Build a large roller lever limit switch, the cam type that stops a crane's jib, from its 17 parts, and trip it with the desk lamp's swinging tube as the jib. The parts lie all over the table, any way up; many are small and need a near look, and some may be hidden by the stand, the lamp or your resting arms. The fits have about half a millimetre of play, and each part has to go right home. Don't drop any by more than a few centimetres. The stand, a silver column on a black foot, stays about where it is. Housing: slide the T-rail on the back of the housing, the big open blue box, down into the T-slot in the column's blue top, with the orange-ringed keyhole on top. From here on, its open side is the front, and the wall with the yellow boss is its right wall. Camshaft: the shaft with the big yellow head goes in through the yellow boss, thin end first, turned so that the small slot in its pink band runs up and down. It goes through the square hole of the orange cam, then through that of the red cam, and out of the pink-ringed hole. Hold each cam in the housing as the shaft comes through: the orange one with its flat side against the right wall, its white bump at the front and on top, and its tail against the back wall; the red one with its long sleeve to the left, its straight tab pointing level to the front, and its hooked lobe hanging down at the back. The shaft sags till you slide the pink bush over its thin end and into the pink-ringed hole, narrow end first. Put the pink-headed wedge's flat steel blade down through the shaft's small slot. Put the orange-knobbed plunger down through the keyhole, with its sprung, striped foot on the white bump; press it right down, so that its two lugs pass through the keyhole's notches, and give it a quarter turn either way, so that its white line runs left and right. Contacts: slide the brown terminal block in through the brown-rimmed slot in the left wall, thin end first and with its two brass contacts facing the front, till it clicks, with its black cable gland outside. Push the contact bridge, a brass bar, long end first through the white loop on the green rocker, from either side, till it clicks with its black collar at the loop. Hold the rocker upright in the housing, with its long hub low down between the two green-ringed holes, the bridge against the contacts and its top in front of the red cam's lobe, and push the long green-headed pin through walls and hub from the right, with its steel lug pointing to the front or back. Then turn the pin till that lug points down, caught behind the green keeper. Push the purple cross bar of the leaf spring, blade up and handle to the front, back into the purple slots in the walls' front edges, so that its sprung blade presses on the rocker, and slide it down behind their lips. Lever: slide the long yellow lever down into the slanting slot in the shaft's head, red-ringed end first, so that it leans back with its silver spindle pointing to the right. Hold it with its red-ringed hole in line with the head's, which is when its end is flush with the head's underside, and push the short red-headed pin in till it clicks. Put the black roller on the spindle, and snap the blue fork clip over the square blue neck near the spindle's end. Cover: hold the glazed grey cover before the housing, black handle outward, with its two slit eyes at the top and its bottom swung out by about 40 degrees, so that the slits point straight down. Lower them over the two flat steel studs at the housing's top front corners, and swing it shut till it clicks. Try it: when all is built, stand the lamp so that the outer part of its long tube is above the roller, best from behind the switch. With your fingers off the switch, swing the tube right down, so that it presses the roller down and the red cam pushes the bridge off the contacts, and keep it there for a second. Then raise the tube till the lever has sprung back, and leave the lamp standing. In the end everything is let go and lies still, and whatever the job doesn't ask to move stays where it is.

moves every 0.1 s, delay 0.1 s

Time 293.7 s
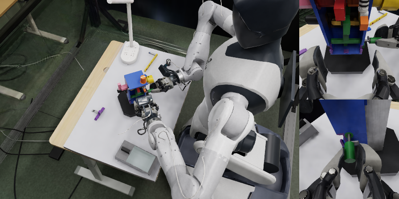C557 R501781443410518461465522591017e582728531 L492768422465520592593498536079e536719297

L495502496
L495502496
L495502496
L496501497
L498501498
L499500499
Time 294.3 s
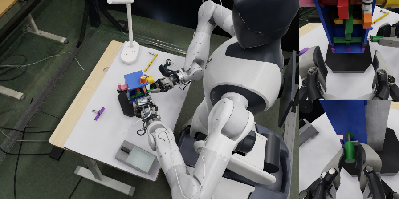C557 R501781443410518461465522591017e582728531 L491769421464521591593499537079e536718297

hold
R500500499501501498490
R499500499501502497490
R498499498501502497490
R498500498501502497490
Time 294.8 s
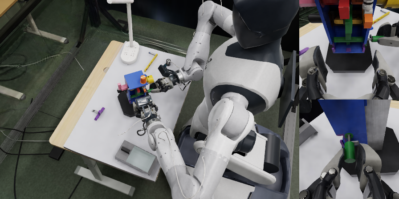C557 R501781443409520463467522592017e582728531 L491769420464521591593499537079e536718297

R498500498501502498490
R499500498501502498490
hold
hold
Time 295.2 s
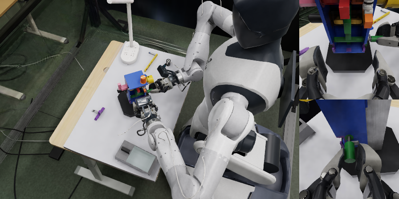C557 R500780442409523466470521593017e581728530 L491769420464521591593499537079e536718297

hold
hold
R499500499
R497500499
R496501499
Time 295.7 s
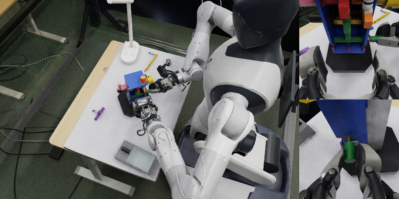C557 R500780442409524466471521593017e580728530 L491769420464521591593499537079e536718297

R495501499
R497501499
hold
hold
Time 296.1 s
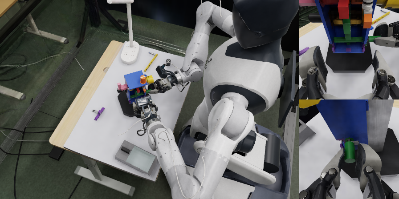C557 R499780441409523466471521593017e579729529 L491769420464521591593499537079e536718297

hold
R498500500
R497500499
R496500499
R495500498
R497500499
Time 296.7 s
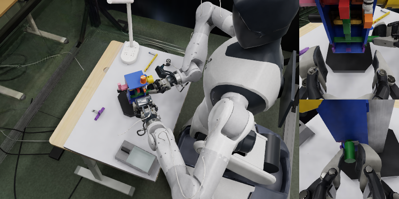C557 R497780441409524466471521593017e579729529 L491769420464521591593499537079e536718297

hold
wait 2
R499500500493500497490
R499501499485501495490
R499500500482501494490
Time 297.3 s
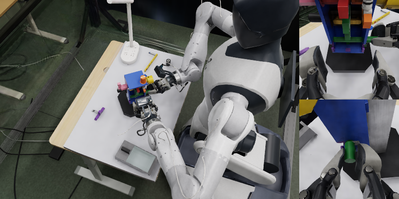C557 R497781440410524463472532590017e580729530 L491769420464521591593499537079e536718297

R499500501482500494490
R499500501483500494490
R499500501483501494490
R499500501483501494490
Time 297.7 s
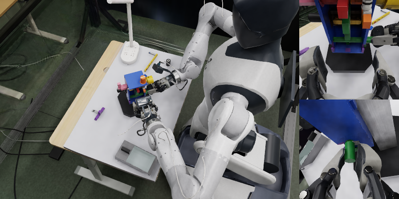C557 R497781440412521458476556579017e585732531 L491769420464521591593499537079e536718297

R499500501482500494490
R499500501483500493490e513509502
R499500501483500493490e513510501
R499500501482501494490
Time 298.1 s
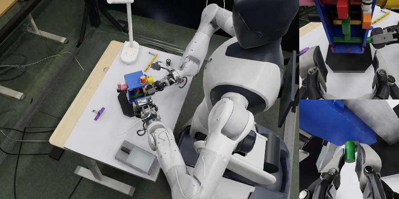C557 R497780440414519453481574564017e588734531 L491769420464521591593499537079e536718297

R499500501483501494490
R499500501483500494490
R499500501483500494490
R499500501483500493490
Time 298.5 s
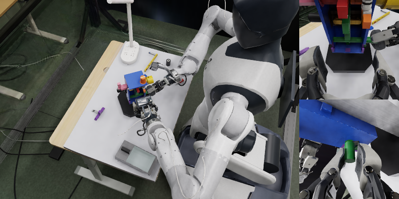C557 R497780440415514449489590543017e591737531 L491769420464521591593499537079e536718297

R499500501483500493490
R499500501483500494490
R499500501482501494490
R499500501482501494490e507511497
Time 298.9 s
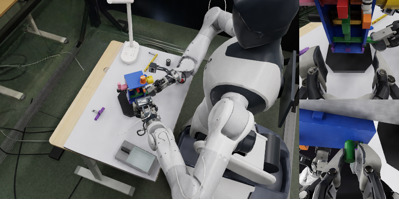C557 R497780440416508446498598519017e592739531 L491769420464521591593499537079e536718297

R499500501483500494490e507511497
R499500501483500494490
R499500501483501493490
R499501501490501496490
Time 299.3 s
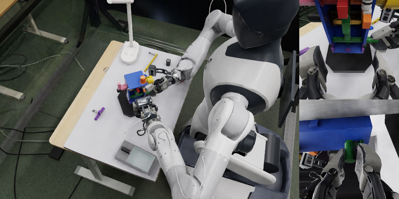C557 R497780440417502445507600493017e594742530 L491769420464521591593499537079e536718297

hold
hold
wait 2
R501500502500499500490
R502500503500498500490
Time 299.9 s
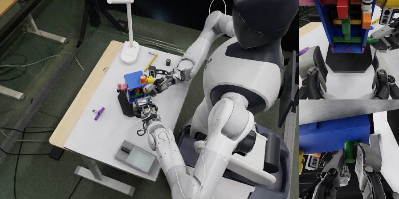C557 R497780440417501445509599488017e595743529 L491769420464521591593499537079e536718297

R504500504500498499490
R504500505500498499490
R505501504500498500490
R505501504500497500490
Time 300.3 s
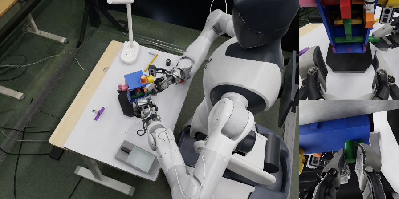C557 R498780441418501443510599488017e596742530 L491769420464521591593499537079e536718297

R506501504
R506501505500498500490
R505501503
R503501502
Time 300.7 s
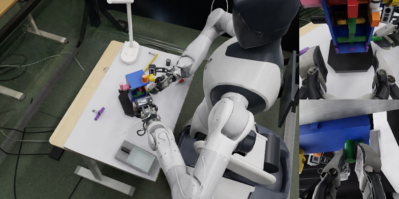C557 R499780442420501440510599488017e597741531 L491769420464521591593499537079e536718297

R502501501
R502501501
R502501501
R502501501
R502501501
R502501501
R502501501
R502501501
R502501501
R502501501
R502501501
R501501500
R499501499
R498501499
R498501499
hold
